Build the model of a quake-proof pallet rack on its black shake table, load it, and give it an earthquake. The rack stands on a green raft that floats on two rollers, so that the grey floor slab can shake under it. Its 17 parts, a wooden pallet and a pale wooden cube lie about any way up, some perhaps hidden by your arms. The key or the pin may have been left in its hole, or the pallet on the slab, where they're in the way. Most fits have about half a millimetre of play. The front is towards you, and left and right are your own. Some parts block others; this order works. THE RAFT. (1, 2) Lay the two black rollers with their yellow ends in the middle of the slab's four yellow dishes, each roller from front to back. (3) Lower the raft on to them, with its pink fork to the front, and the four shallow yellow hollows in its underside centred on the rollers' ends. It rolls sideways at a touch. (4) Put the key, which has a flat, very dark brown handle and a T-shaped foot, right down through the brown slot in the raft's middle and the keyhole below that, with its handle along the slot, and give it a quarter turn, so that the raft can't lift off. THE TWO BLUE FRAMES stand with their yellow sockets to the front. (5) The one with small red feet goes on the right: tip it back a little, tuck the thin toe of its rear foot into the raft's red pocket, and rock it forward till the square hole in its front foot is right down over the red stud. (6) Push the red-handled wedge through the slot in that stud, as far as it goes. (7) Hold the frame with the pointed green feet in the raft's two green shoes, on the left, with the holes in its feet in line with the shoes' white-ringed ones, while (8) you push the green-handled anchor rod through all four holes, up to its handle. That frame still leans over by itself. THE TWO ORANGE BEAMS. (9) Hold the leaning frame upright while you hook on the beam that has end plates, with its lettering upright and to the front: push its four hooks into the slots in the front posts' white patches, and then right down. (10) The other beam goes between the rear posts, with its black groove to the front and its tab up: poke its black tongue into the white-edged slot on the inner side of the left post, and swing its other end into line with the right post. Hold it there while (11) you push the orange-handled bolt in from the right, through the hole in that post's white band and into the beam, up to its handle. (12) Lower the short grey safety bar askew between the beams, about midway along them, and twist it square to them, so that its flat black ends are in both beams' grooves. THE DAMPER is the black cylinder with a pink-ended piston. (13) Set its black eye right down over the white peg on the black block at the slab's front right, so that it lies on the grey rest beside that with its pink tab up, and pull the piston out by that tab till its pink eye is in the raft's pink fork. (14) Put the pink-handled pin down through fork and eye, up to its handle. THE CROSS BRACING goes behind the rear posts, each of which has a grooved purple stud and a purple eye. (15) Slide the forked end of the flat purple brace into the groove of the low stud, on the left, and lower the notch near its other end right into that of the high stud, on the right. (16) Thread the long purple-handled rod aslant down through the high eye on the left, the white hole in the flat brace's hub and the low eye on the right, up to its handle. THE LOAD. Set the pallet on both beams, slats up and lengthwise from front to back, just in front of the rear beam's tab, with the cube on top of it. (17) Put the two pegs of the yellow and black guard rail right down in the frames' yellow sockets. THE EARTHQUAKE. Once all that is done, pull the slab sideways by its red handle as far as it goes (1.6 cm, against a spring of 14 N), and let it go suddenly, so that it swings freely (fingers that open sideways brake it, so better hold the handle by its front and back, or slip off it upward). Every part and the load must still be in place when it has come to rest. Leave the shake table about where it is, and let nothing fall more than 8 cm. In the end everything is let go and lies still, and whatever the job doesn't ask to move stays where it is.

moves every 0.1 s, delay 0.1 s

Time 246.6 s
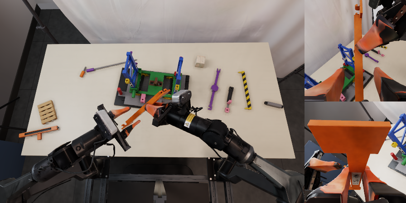C570 R492648299415527545549570552020 L480651291572534561559517421043

L505506505500499502500
L509512510500498503500
L512514515500497502500
L513514517500497502500
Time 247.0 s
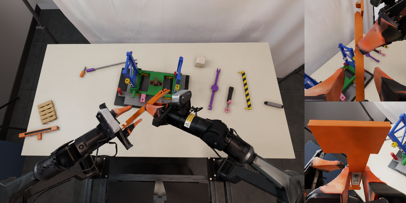C570 R492648299415527545549570551020 L481652292571534561559517421043

L514509514500499500500
L514504509
L509502504
L505501501
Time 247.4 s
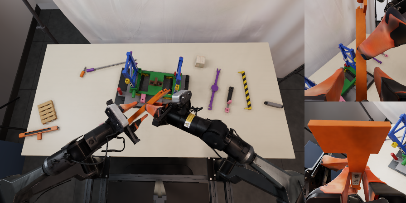C570 R492648299415527545549570551020 L486655297570535563561518423043

L502499500
hold
L501499499501501500460
L501499499501501500460
